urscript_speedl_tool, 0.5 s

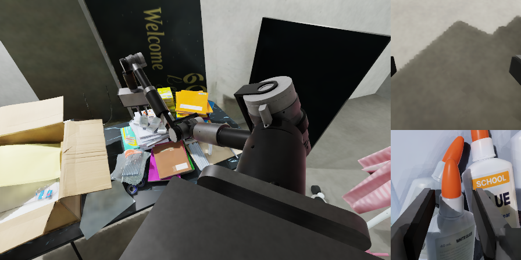R -273 584 793, 4 98 21, 99 -7 10, 25. L -700 1030 -206, -68 66 32, 41 -2 91, 82. Base. Head -66 41. Camera 741, 0 66 75, 100 0 0

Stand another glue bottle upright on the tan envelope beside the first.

speedl(in_tool([-0.001, -0.001, 0.000, 0.01, 0.00, -0.01]), a=5) # right
rq_move(255) # right
speedl(in_tool([0.000, 0.000, 0.000, 0.00, 0.00, 0.00]), a=5) # left
rq_move(0) # left
set_base([0.000, 0.000, 0.000])
set_head([0.00, 0.00])
